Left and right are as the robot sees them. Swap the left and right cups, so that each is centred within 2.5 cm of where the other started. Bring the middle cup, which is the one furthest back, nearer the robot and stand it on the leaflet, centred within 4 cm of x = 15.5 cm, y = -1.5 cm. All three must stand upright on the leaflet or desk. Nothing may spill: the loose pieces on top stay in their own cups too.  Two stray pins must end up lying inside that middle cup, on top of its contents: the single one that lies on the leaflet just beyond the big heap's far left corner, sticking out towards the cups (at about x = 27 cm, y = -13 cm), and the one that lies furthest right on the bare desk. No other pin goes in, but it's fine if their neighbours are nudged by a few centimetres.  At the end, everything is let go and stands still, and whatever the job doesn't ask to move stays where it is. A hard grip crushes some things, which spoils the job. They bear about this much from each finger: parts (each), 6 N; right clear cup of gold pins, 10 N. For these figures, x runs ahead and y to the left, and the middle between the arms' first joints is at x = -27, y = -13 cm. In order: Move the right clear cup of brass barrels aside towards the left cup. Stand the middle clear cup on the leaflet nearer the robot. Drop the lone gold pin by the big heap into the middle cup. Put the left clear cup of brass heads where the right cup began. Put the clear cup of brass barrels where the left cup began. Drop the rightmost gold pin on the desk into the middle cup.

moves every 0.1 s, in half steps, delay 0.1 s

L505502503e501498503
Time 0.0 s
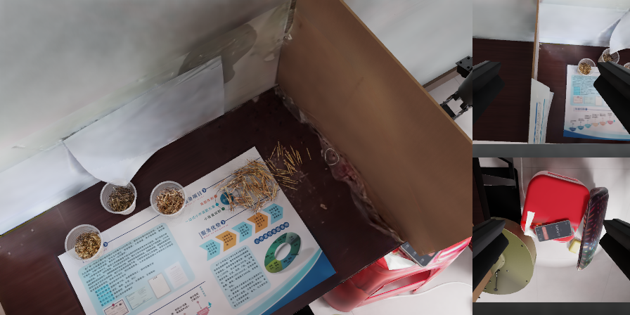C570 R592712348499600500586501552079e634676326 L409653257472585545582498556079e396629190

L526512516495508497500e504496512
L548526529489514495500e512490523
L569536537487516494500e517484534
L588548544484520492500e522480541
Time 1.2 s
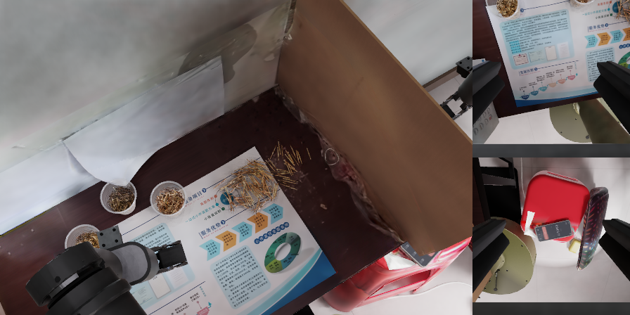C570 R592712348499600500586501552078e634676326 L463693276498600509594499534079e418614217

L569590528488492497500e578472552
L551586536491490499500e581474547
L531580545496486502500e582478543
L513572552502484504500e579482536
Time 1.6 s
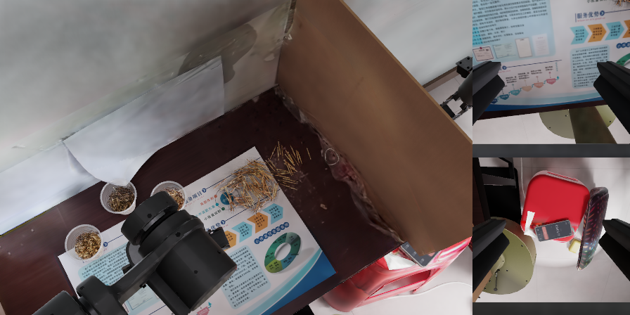C570 R592712348499600500586501552078e634676326 L473712283497600502591502542079e434609227

L496560561508484507500e576484530
L488546570514486508500e573488526
L481532573515488509500e566492519
L474522571515490509500e558496516
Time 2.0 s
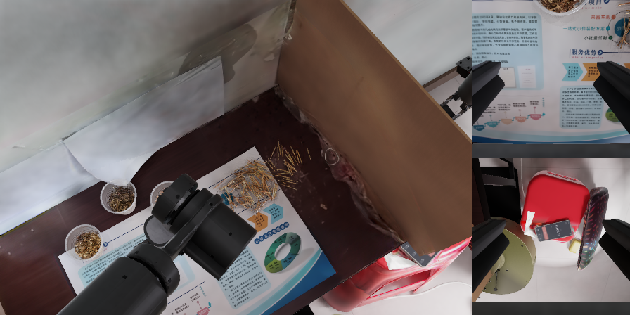C570 R592712348499600500586501552078e634676326 L470723298491599510585503553079e449606233

L477510565516492508500e549496511
L481502554515494507500e540496508
L487500544511498505500e529498506
L494500525506500501500e517500503
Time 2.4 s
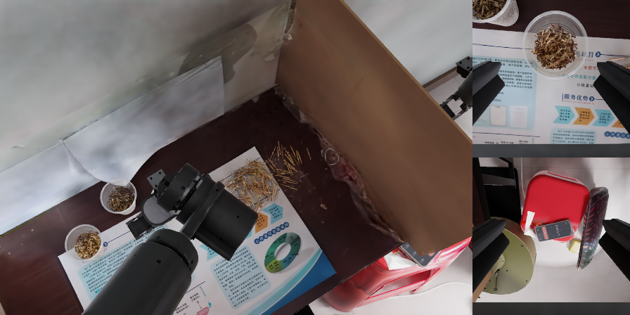C570 R592712348499600500586501552078e634676326 L464724310485597520582501558079e457605235

L502500508e508500502
L506500501
L506500501
L506500501
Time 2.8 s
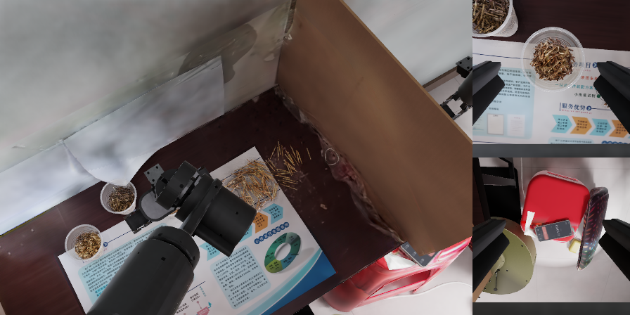C570 R592712348499600500586501552078e634676326 L464724311484597521582501558079e459606235

L507500500
L505500499
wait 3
L500506504
L497510510
L497520510
L497528510
L497530505e489538507
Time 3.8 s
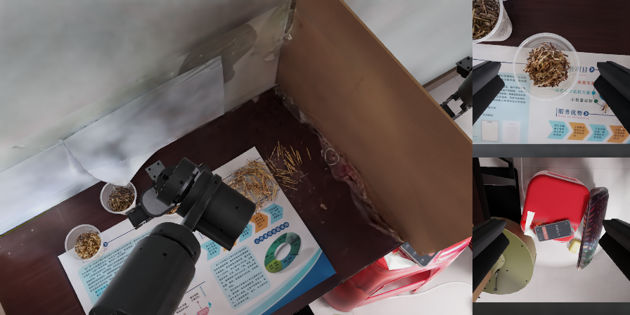C570 R592712348499600500586501552078e634676326 L464727313485597521582500558079e459610236

L497530505e485538505
L497522505
L496518502
L499510502
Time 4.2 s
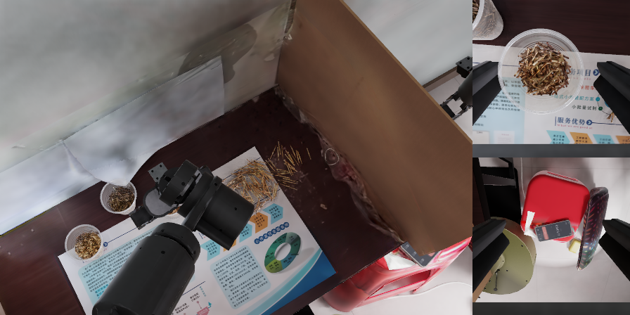C570 R592712348499600500586501552078e634676326 L464732314485597521582500557079e458615237

hold
L500500500500500500483
L500500500500500500483
L500500500500500500487
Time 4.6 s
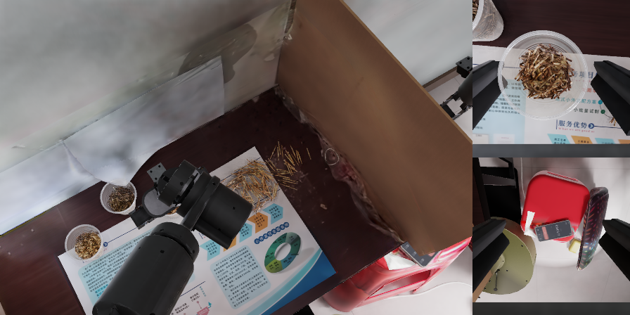C570 R592712348499600500586501552078e634676326 L463733314485597521582500558061e458616237

hold
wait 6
L500496500
L501492498
L500482500
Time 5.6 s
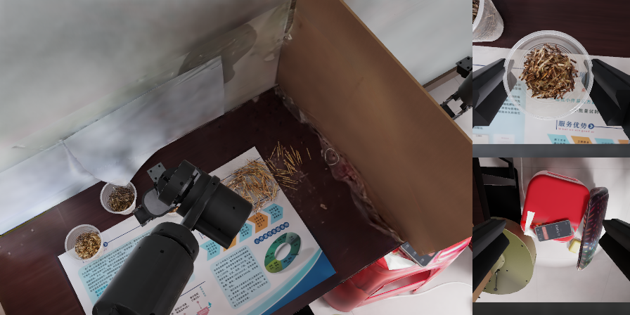C570 R592712348499600500586501552078e634676326 L463732314485597521582500557062e458615237

L499474502
L500480500
L500488500e485504498
L500494500e485510498
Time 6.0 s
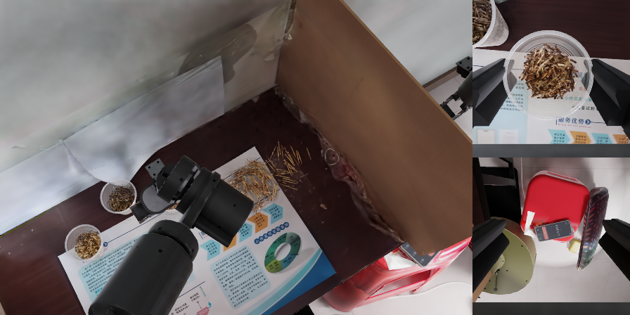C570 R592712348499600500586501552078e634676326 L464728314485597521582500557062e457613237

hold
hold
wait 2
L494500494500498500500
L491500488500496500500
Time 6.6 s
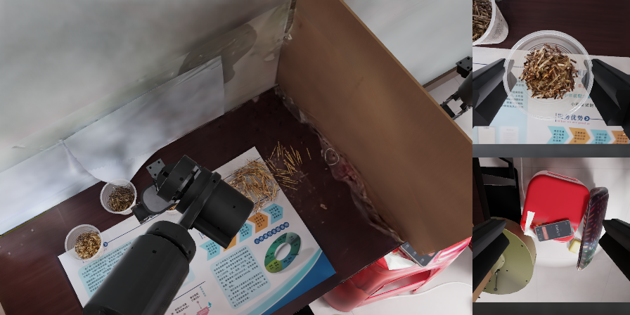C570 R592712348499600500586501552078e634676326 L463728314485597521582500558062e455613236

L483498474500490500500
L472496462500486500500
L460496446499482502500
L452492436500478500500e455458475
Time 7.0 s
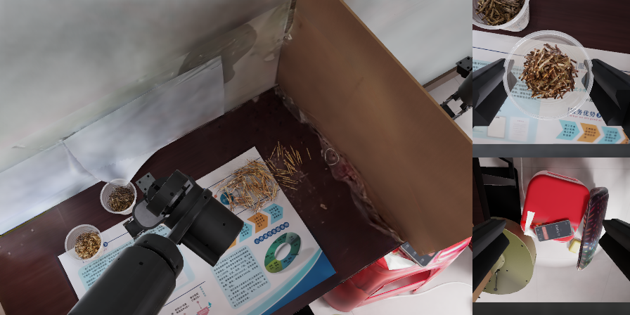C570 R592712348499600500586501552078e634676326 L458728305483597518575501566062e450607234

L458492442500480500500e456466476
L461494448502482501500
L473506463502490501500
L486514477500494500500
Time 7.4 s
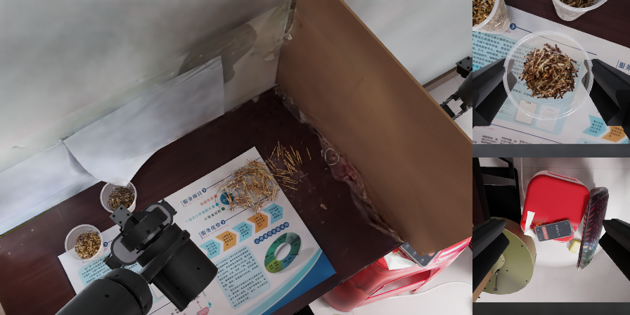C570 R592712348499600500586501552078e634676326 L450728293480597516566501575062e444601230

L493522489
L498524499
L500520500
L500514500
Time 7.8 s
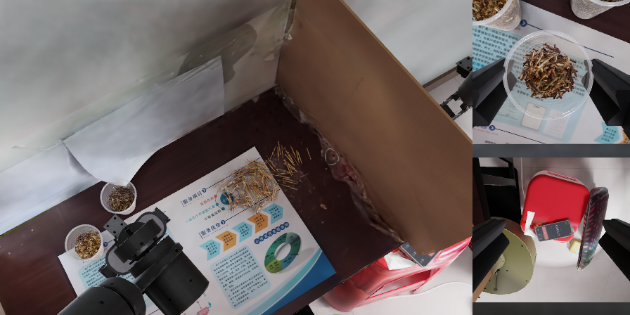C570 R592712348499600500586501552078e634676326 L449732292480597516564500577062e444602230

L500506500
hold
L500500500500500500517
L500500500500500500517
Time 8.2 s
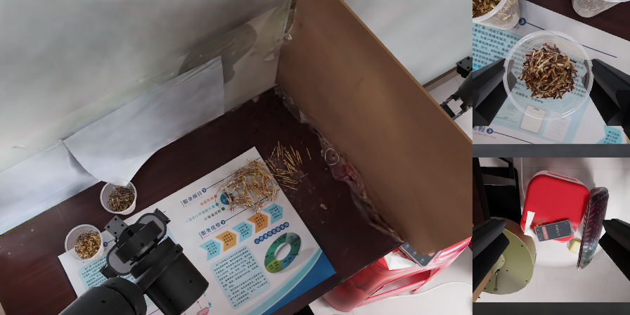C570 R592712348499600500586501552078e634676326 L449732292480597516564500577064e444603230

L502500501500500500513
L502500501500500500505
hold
hold
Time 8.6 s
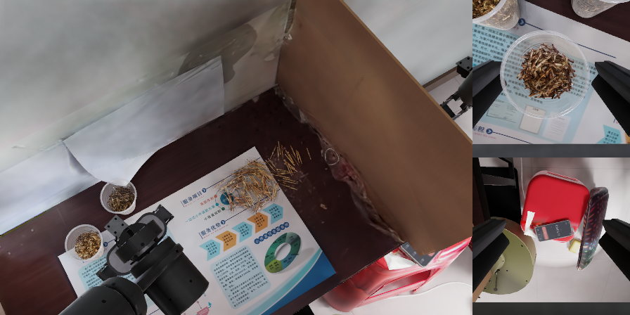C570 R592712348499600500586501552078e634676326 L449732292480597516564500577076e444602230

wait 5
L501488498
L502478497
L505458496
L508442495500502500500
L499452513500512500500
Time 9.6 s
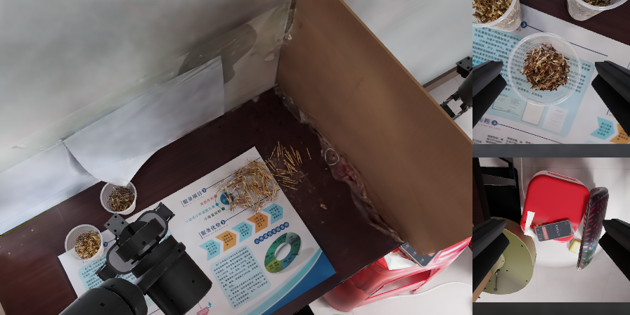C570 R592712348499600500586501552078e634676326 L450724292480596517565500576076e443599229

L489468533500520500500
L480482556500532500500
L471492571500542500500
L475508564501536498500
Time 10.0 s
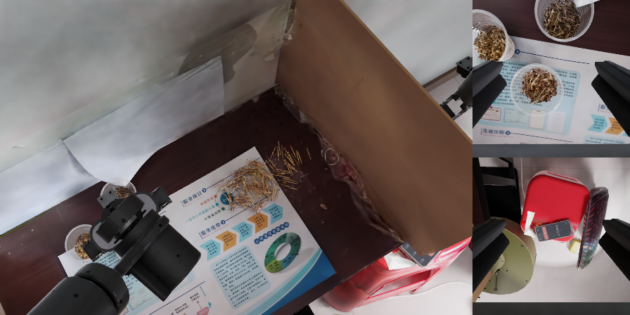C570 R592712348499600500586501552078e634676326 L446719304484596521582501557076e439602228

L477518556501530498500
L483516539500520500500
L491510523500510500500
L498504508500506500500
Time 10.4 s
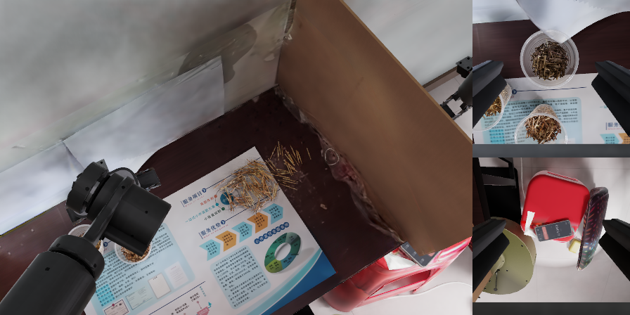C570 R592712348499600500586501552078e634676326 L442722312488596524590501543076e437610229

L500504500
hold
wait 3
L499506502
L495514504
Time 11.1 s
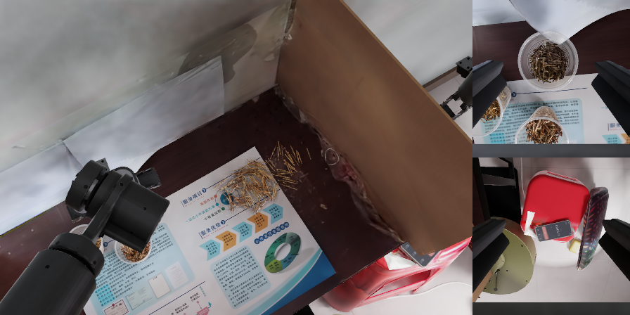C570 R592712348499600500586501552078e634676326 L442723312488596523590501543076e437612230

L494526506
L495532509
L496534507
L498532508
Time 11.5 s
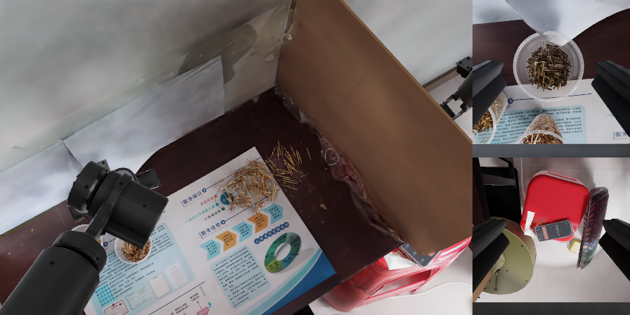C570 R592712348499600500586501552078e634676326 L441729314489597523590500543076e438616231

L499528506
L500522504
L499510502
hold
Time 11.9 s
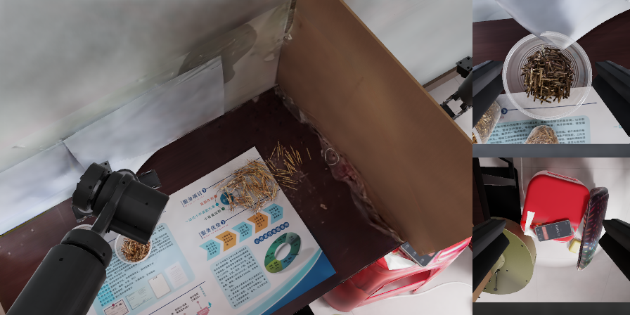C570 R592712348499600500586501552078e634676326 L440733315489597523590500543076e439620232

L499500502500500500487
L499500502500500500487
L500500500500500500489
hold
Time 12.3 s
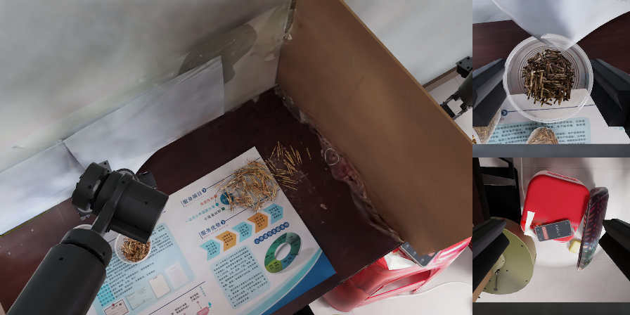C570 R592712348499600500586501552078e634676326 L440733315488597523590500543061e439621232

hold
hold
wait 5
L500500500500500500513
L500500500500500500513
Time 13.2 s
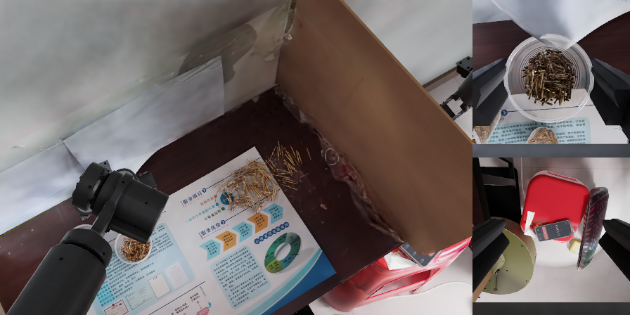C570 R592712348499600500586501552078e634676326 L440733315488597523590500543063e439621232

L500500500500500500510
hold
hold
hold
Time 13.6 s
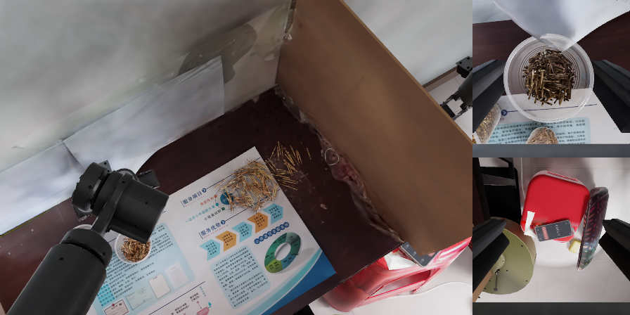C570 R592712348499600500586501552078e634676326 L440733315488597523590500543072e439621232

hold
L500500500500500500489
L500500500500500500489
L500500500500500500491
hold
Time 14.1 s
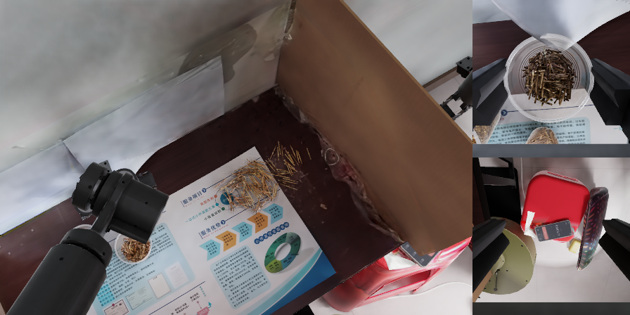C570 R592712348499600500586501552078e634676326 L440733315488597524590500543060e439620232

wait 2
L500496500
L500490500
L500482500
L500476500
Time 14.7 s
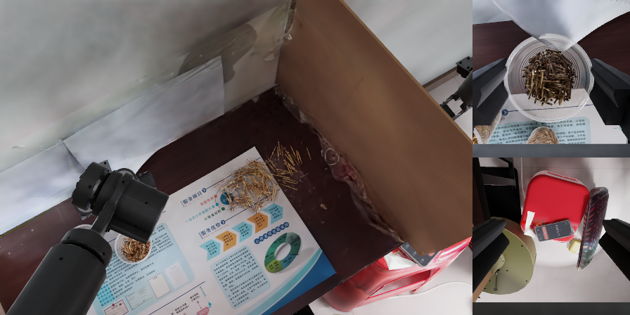C570 R592712348499600500586501552078e634676326 L440731315488596524591501542060e439620232

L499480502
L499486502
L500494500
hold
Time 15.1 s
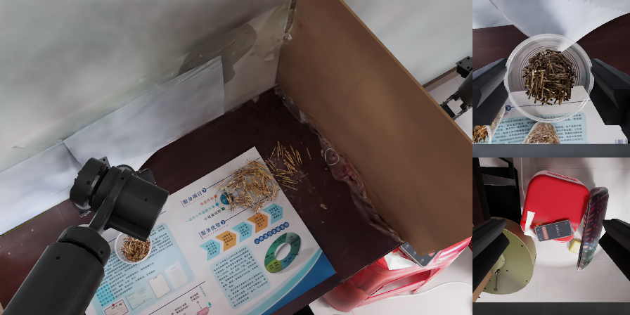C570 R592712348499600500586501552078e634676326 L440729316488596524591501542060e439618232

hold
hold
L507498500
L513498498
L529496499
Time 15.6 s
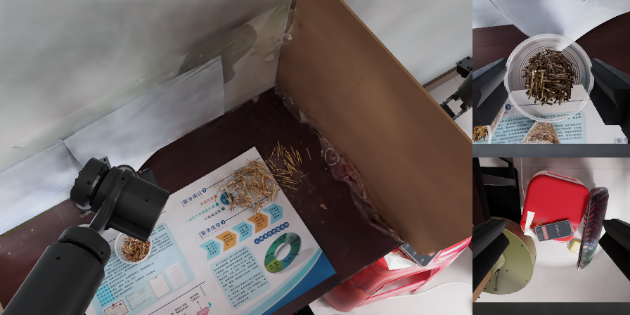C570 R592712348499600500586501552078e634676326 L441728315488597523591501542060e440617232

L544494496
L562492493
L574490494
L579490482
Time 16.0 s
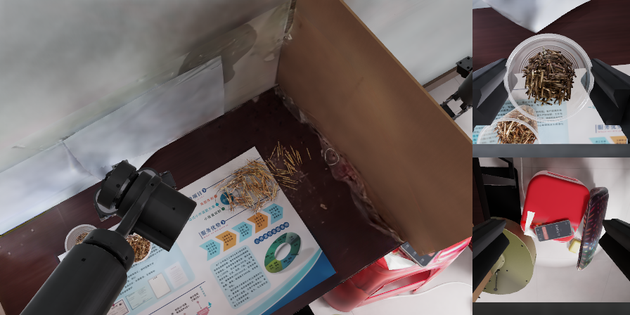C570 R592712348499600500586501552078e634676326 L454727313488597523590501543060e444613233

L579492471
L566494453
L553498439
L539502428e492460486
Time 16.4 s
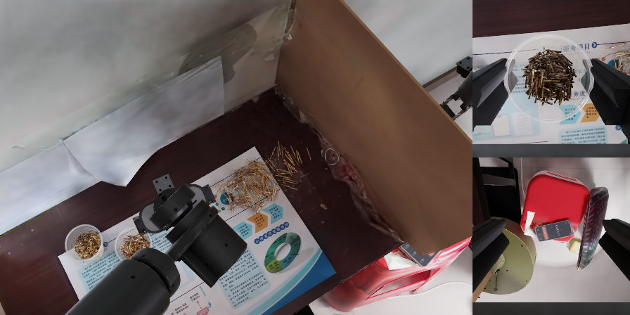C570 R592712348499600500586501552078e634676326 L469726303489597523590500544060e448605232

L526504422e487464483
L519502434
L514502446
L509512466
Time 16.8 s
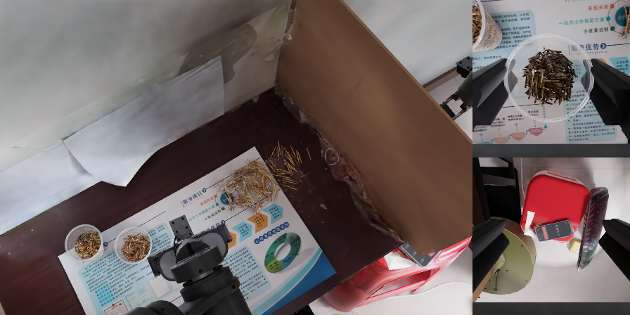C570 R592712348499600500586501552078e634676326 L474727288488597523590501543060e448599230

L504522481
L502522492e491520506
L500520500e487524506
L501518498
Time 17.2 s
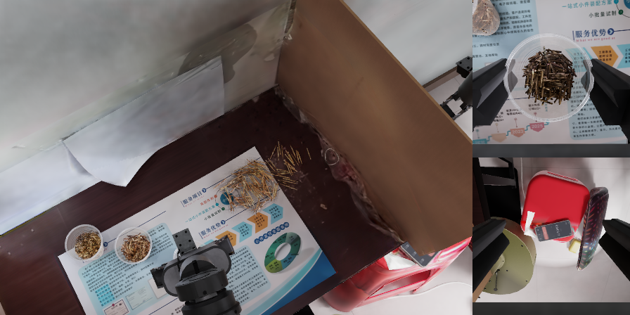C570 R592712348499600500586501552078e634676326 L475732286489597523591501542060e448599230

L500514500
L500508500
L500502500
L500500500500500500517
